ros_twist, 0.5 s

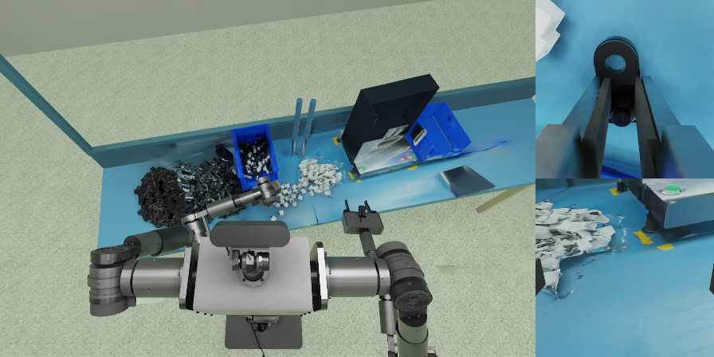R 372 -424 118, 93 -2 -36, -3 -100 -3, 80. L 433 -15 20, 16 0 -99, -45 89 -8, 11. Camera -121 -38 1332, 45 1 -89, 0 -100 -1

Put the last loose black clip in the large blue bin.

right_twist: {linear: {x: 0.000, y: 0.000, z: 0.000}, angular: {x: 0.00, y: 0.00, z: 0.00}}
right_gripper: {position: 0.080}
left_twist: {linear: {x: -0.014, y: 0.000, z: 0.083}, angular: {x: 0.00, y: 0.00, z: 0.00}}
left_gripper: {position: 0.000}
